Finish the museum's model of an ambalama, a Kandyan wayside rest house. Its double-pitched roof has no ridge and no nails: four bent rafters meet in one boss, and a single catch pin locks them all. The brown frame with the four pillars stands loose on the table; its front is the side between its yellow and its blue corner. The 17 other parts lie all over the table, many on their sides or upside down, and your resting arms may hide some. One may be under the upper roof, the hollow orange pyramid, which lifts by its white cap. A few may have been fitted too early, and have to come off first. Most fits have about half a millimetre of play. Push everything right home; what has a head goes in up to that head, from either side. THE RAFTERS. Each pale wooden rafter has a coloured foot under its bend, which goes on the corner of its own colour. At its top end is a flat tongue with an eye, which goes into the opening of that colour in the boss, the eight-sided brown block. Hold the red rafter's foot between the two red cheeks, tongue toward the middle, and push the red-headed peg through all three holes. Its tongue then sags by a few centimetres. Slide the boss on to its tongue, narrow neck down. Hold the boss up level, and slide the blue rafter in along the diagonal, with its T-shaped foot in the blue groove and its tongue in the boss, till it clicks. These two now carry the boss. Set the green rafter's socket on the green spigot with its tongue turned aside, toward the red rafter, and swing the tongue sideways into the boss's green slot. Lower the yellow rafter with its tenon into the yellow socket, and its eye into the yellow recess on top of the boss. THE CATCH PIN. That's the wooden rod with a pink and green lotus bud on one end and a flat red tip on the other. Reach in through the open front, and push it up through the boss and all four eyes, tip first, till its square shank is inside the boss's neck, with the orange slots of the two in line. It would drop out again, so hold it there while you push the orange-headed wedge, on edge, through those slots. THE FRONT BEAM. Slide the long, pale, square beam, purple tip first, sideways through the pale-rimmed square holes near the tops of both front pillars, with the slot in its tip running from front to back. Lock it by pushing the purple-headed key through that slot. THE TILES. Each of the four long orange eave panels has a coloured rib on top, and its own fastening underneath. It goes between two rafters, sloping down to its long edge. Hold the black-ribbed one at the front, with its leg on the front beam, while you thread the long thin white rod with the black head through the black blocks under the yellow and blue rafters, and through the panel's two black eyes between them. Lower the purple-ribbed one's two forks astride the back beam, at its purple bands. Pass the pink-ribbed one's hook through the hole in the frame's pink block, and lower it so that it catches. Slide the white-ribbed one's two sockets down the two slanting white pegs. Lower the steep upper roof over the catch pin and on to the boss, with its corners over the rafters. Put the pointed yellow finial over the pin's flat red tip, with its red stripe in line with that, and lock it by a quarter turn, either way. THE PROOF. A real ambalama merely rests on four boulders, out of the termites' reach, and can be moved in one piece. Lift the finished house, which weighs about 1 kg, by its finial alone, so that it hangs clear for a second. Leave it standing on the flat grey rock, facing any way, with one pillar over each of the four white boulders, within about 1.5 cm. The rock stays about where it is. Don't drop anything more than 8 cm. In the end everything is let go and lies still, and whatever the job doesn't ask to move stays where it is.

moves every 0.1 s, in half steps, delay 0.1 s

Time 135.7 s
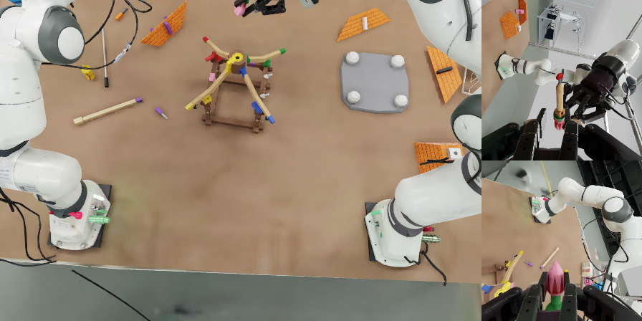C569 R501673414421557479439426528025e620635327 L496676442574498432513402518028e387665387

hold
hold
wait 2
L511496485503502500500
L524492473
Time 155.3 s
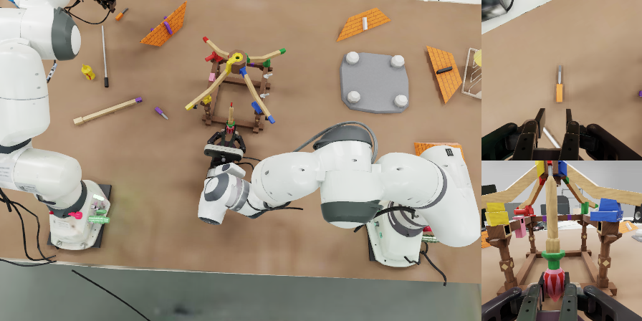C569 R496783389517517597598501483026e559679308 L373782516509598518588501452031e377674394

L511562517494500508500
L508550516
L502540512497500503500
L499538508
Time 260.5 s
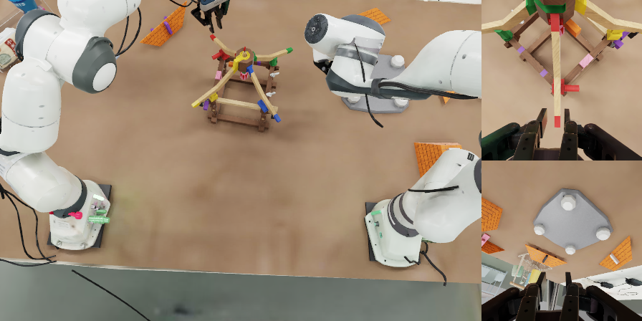C569 R608733424564572527444519581030e629632319 L483741457515597480418501443027e409658370

R609530538497518513500e505500506
R609532538497518513500e497502513
R605536540499518511500
R601538538500518510500
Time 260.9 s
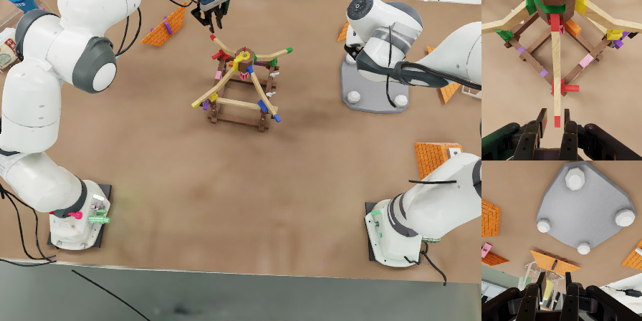C569 R632740431560579517455516588030e632633320 L483741457515597480418501443027e409658370

R601542538500518510500
R605546540502518512500
R602550543503518510500
R601552541503518510500
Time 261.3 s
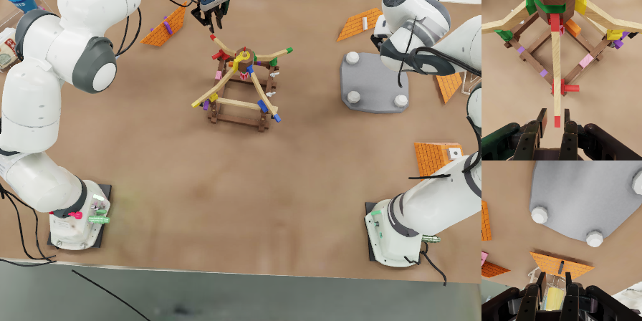C569 R655749438555583509467511594030e630635329 L483741457515597480418501443027e409658370

R598556541503516510500
R600558540505516509500
R596562538506516508500
R594566539506516508500
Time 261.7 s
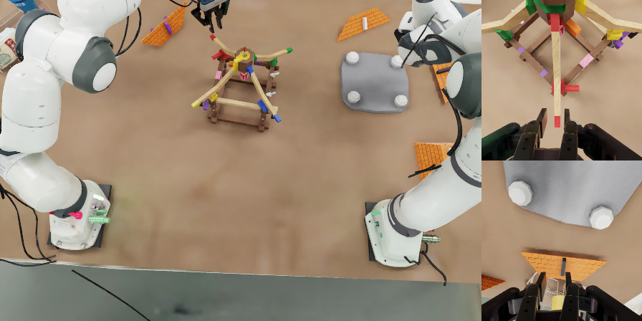C569 R676761446549587505480505598030e628640343 L483741457515597480418501443027e409658370

R578562535504514507500
R567556531502512506500
R539538522503508503500e520528540
R530526517503504503500e520520525
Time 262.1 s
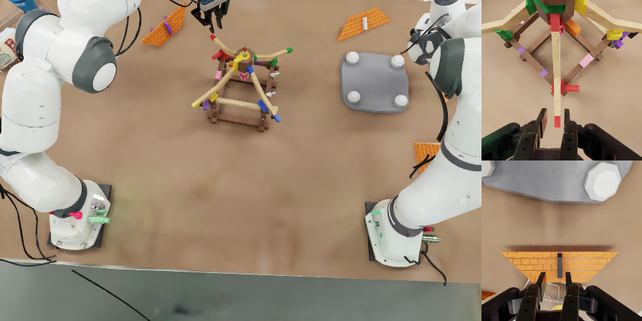C569 R693774451545589503490501600030e628648356 L483741457515597480418501443027e409658370

R514510507
R504504505
R494504502
R498504501
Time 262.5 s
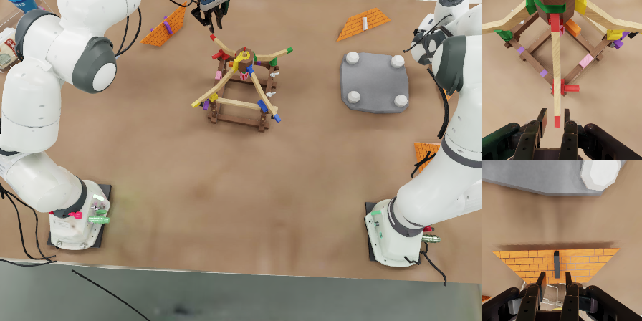C569 R695776453544590504492500600030e631650359 L483741457515597480418501443027e409658370

hold
hold
hold
L496504501498496501500e501502502
L477514503493484501500e498500501
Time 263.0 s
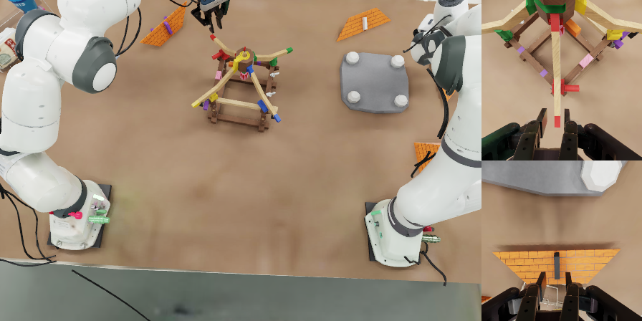C569 R695776453545589504492500600030e630650359 L483741457514597480418501443027e409658370

L453524505486468501500e496498501
L428532507478454502500e492494499
L414532506475442505500e492492496
L402526510473430502500e491488495
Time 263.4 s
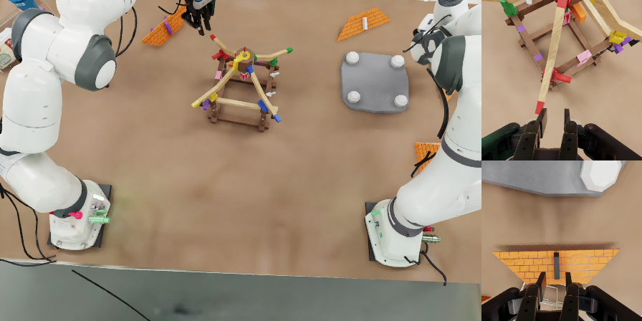C569 R695776453545589504492500600030e630650359 L471746458519594473438490422027e407658371

L392518516472420500500e488484492
L384504520471414496500e485482489
L384488526472410492500e486480486
L385474533474406488500e488478482
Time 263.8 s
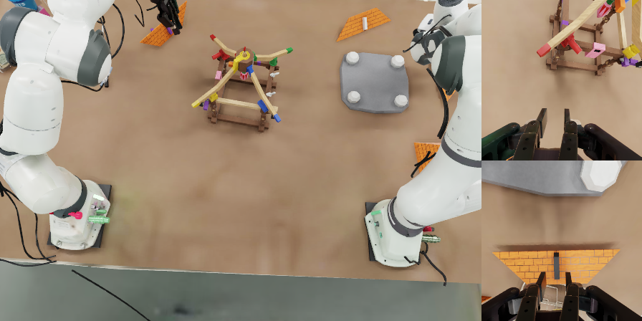C569 R695776453545589504492500600030e630650359 L447749463537588470494470405027e404656371

L383460537476408483500e488478482
L382448540478412479500e488480482
L387438539482416476500e489480480
L394434535487426475500e491480479
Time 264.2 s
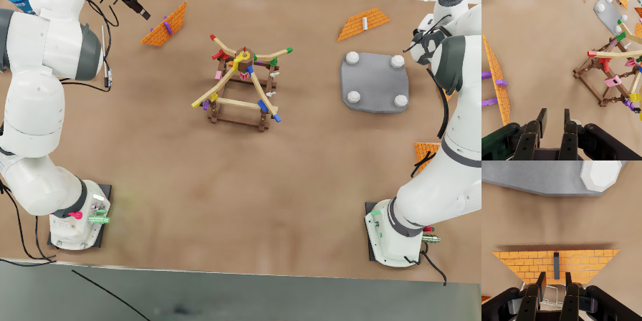C569 R695776453545589503492500600030e630650359 L421740472563577490549450429027e401652368

L406434531490436475500e492482481
L419442525494448477500e494486484
L440454515498462481500e496488485
L468474505500480490500e500492490
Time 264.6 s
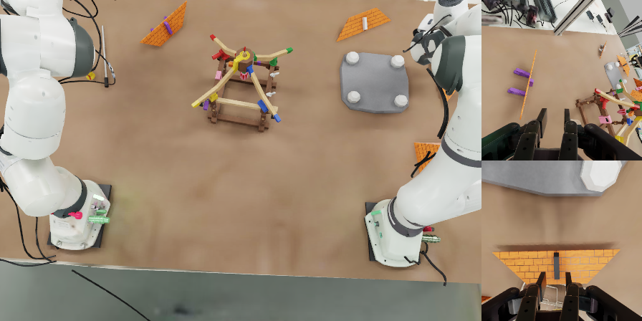C569 R695776453545589503492500600030e630650359 L401727479574565515565436459027e399648365

L491490502500492497500e501496494
hold
hold
hold
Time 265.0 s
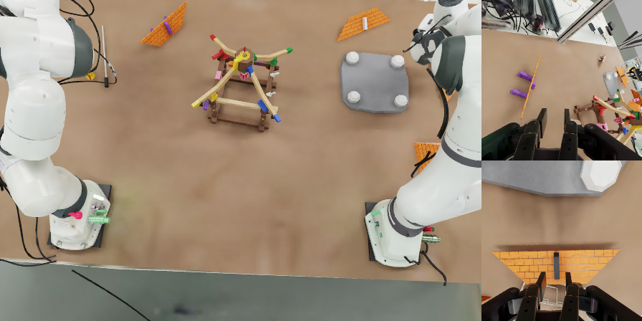C569 R695776453545589503492500600030e630650359 L399725480575563519565434463027e399648364

hold
hold
hold
hold
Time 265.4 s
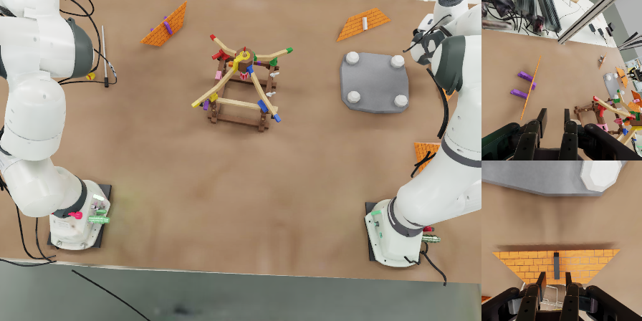C569 R695776453545589503492500600030e630650359 L399725480575563520565434463027e399648364

L506510501e504504502
L522542505498494504500e527514501
L543588508496486511500e557528500
L558628507495480519500e588546490
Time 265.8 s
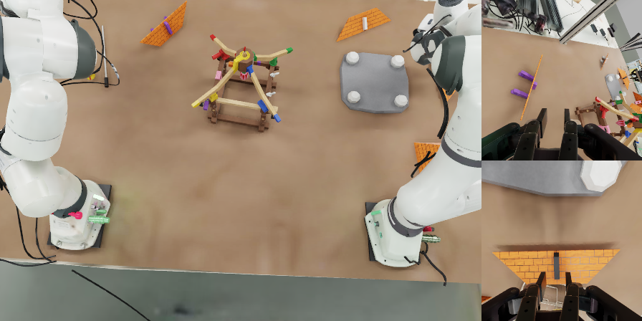C569 R695776453545589503492500600030e630650359 L401730480573565521568435466027e402649363

L551648497496474524500e604558479
L526652484500468528500e610568464
L497646468504464536500e613576446
L467626457510462544500e612584426
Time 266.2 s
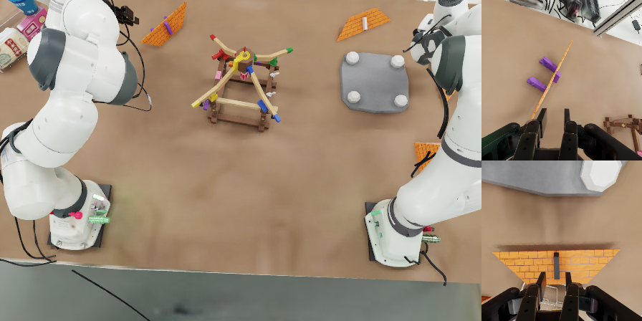C569 R695776453545589503492500600030e630650359 L409761478554578533584449482027e423662357

L439592451517462546500e603590411
L414552449523462543500e586592403
L403512451526464541500e566588404
L405480457528470537500e549580408
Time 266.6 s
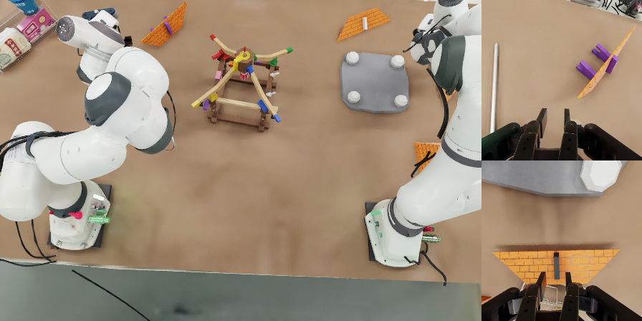C569 R695776453545589503492500600030e630650359 L394778468513583554598481504027e442679340

L420462462528476531500e533568421
L437460471523482522500e520552439
L466474484513490513500e510530466
L489492496e504512492
